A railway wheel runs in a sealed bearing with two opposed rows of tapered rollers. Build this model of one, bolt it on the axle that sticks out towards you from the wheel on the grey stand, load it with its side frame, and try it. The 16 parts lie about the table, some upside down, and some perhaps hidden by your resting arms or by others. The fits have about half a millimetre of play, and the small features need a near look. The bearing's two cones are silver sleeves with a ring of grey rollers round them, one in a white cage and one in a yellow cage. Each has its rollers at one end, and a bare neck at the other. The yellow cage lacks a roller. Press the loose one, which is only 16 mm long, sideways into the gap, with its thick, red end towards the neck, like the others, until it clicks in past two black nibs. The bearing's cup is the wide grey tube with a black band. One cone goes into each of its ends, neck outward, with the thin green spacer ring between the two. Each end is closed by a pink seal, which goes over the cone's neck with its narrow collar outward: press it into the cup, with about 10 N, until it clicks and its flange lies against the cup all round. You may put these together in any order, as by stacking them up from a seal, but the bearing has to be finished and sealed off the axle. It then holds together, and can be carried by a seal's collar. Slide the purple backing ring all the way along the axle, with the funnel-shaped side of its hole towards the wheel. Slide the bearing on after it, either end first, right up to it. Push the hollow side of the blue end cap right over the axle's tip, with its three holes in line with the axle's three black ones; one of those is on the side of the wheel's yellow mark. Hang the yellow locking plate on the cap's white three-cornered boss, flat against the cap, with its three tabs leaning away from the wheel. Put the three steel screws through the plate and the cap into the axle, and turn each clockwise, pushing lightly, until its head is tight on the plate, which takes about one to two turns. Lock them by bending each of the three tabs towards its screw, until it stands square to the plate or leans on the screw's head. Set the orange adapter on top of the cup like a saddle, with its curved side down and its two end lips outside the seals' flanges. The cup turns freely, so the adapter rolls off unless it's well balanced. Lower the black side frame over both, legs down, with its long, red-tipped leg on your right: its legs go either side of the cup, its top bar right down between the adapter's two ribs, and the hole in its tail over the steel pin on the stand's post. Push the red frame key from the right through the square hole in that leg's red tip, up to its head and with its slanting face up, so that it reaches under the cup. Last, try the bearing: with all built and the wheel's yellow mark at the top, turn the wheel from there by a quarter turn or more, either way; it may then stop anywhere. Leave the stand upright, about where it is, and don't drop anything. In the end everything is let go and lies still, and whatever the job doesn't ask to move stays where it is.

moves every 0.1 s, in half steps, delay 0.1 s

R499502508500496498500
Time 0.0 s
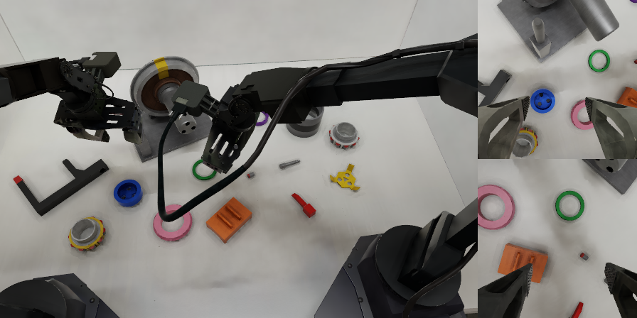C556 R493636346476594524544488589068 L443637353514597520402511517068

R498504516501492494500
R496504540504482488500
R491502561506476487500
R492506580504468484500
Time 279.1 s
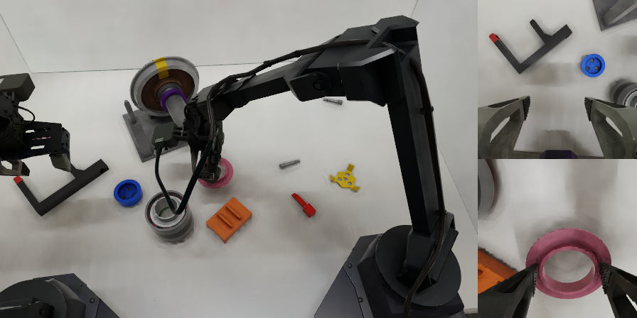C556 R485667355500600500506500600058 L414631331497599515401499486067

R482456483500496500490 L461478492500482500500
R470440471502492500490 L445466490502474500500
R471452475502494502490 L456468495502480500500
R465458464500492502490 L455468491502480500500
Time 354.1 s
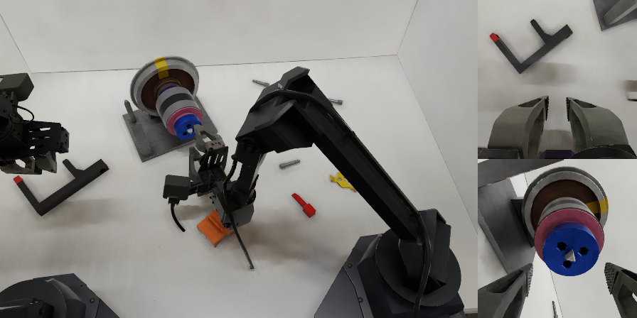C556 R475652368455500589526404513067 L414631332497599515401499485021

R507492479
R504492484
R502492490
R501492492
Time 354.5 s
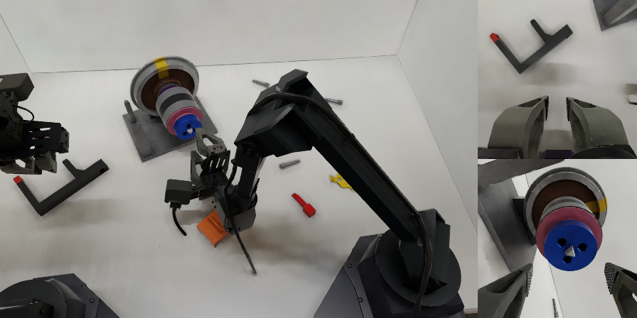C556 R476652366455500589526404513067 L414631332497599515401499485021

R499490492
R499492492
R501490494
R501494494
R501498496
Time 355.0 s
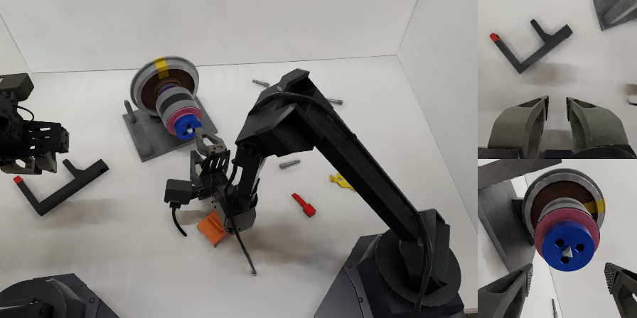C556 R476651365454500589526404513067 L414631332497599515401499485021

hold
hold
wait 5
R503500509496500497496
R506500517492500497500
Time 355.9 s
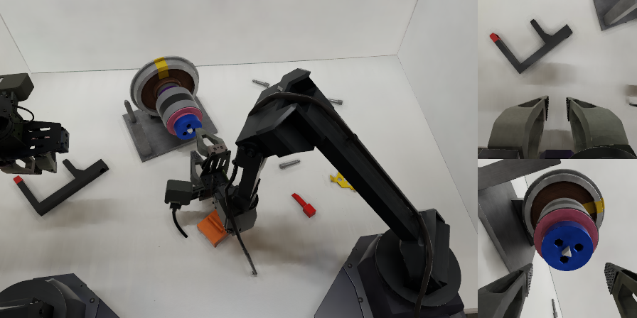C556 R476651365454501589526404514066 L414631332497599515401499485021

R519504537481502491500
R530506555472504488500
R541508565464504482500
R549510564461504480500
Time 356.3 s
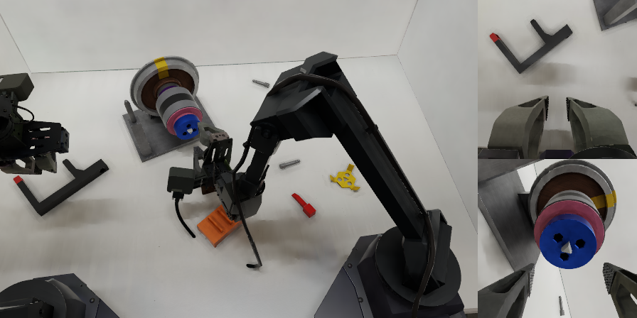C556 R478652370454514588522406526064 L414631332497599515401499485021

R556518555461502480500
R562524548458500482500
R565532536458496482500
R572534529456496481500
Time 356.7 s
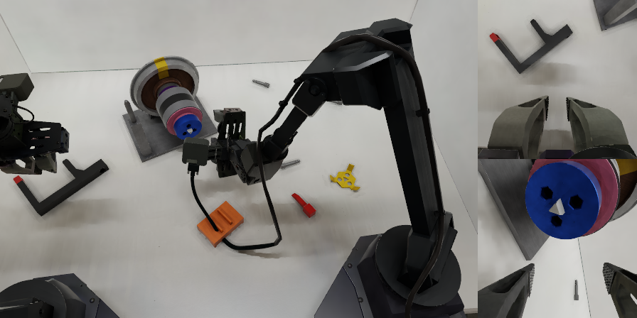C556 R487654379458539582513414549064 L414631332497599515401499485021

R578532520459498480500
R583532513459498480500
R558524507472498486500
R562520501474500486500
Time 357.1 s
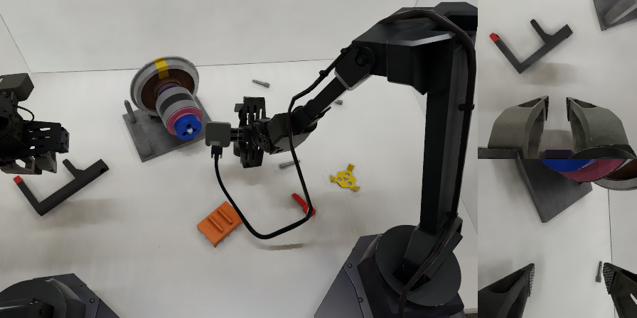C556 R500659382462562569504427568064 L414631332497599515401499485021

R570522494470500485500
R567520496474500486500
R576518493474502484500
R579516486472502484500
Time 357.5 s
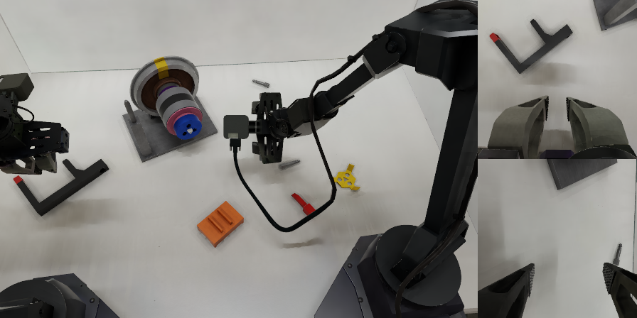C556 R512661381468576557499440580064 L414631332497599515401499485021

R577514483472502484500
R580514482472502484500
R583512476472502484500
R585512474472502482500
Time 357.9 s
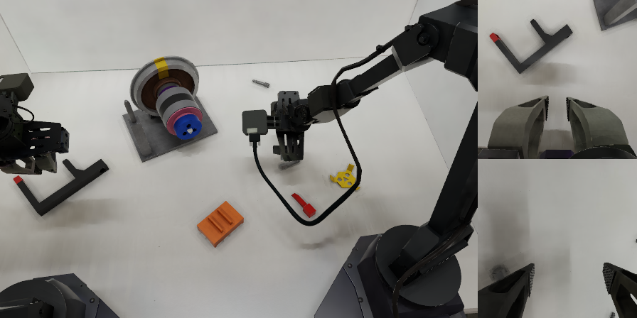C556 R524662378475586544495453588064 L414631332497599515401499485021

R586514469472504482500
R586514465472502482500
R587514463472502482500
R563512473480502487500
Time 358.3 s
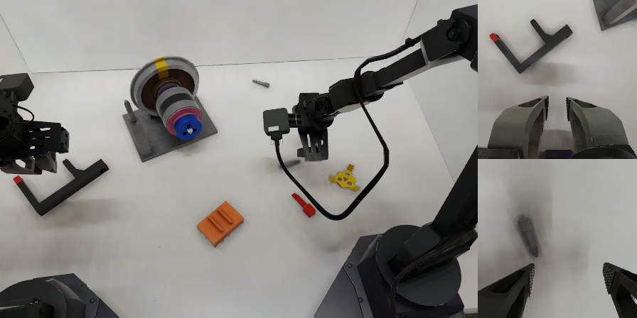C556 R538662373485594531494468594064 L414631332497599515401499485021

R559514471480502487500
R563518461476502486500
R574520455472504486500
R560516465477504490500
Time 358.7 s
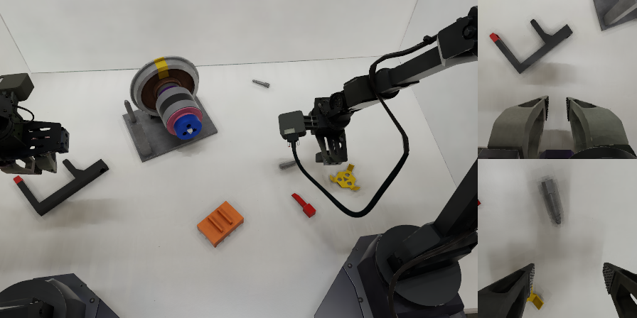C556 R547663368491597522493477597064 L414631332497599515401499485021

R552514465479502491500
R546512466481502493500
R542512466481502493500
R539512470483502493500
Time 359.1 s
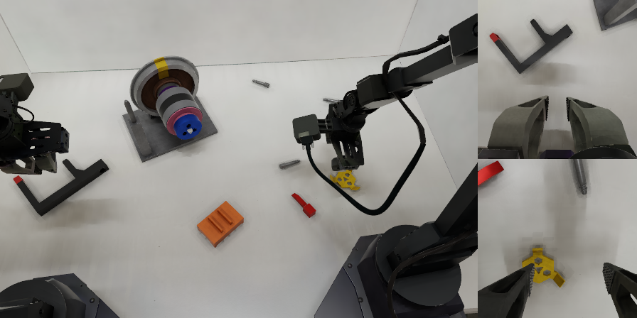C556 R555664363496599512495488599064 L414631332497599515401499485021

R532512475487500494500
R526512478488498496500
R519510485490498498500
R514508486490500498500
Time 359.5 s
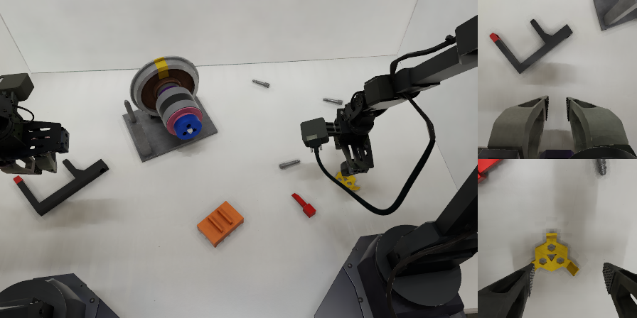C556 R559665360499600507496493600064 L414631332497599515401499485021

R517508482490500497500
R519508483490500497500
R519508481488502498500
R517510482490502498500
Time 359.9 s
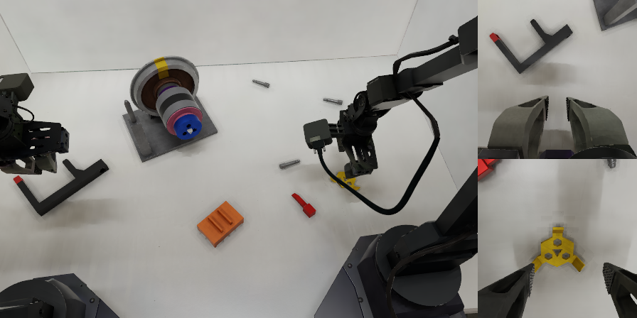C556 R561665358500600504496496600064 L414631332497599515401499485021

R512510486492500499500
R508508489494498499500
R507508493494498499500
R507508493494498499500
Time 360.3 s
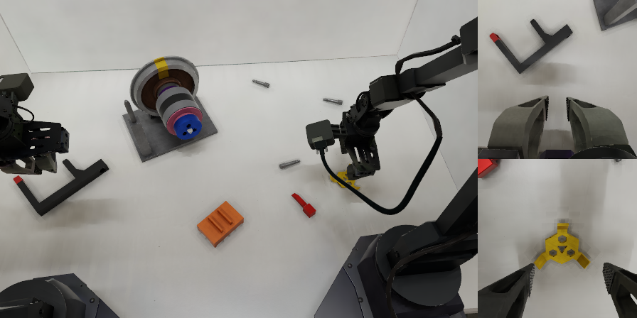C556 R562665357500600503497497600064 L414631332497599515401499485021

R507508493494498499500
R507508493494498499500
R505508495
R503508496
hold
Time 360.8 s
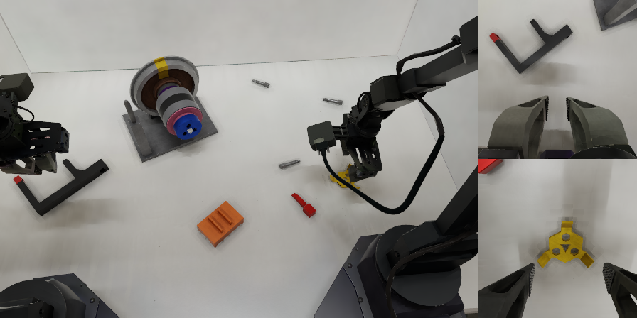C556 R563665356500600501496499600064 L414631332497599515401499485021

hold
hold
R499498504
hold
R499498504
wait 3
R498506500
R498512502
R498528500
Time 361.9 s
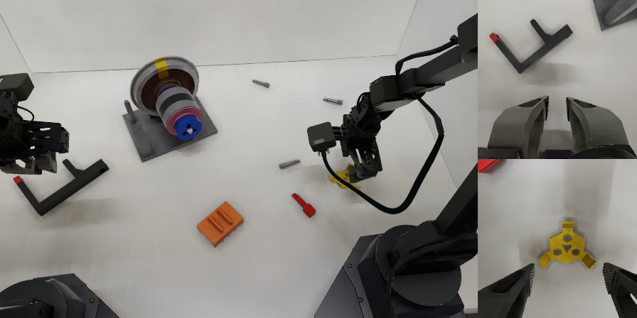C556 R563666356500600500496500600064 L414631332497599515401499485021

R498538500500502502500
R498530500
R498528498
R500528498
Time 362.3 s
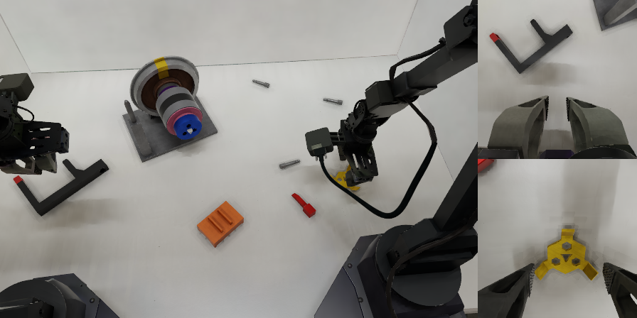C556 R563671356500600500496500600064 L414631332497599515401499485021

R500528498
R500518498
R500516498
R500516498
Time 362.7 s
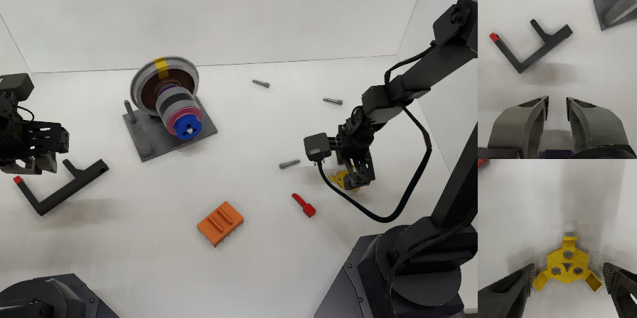C556 R563675356500600500496500600064 L414631332497599515401499485021

R502518498
R502518498
R502516500
R502512498
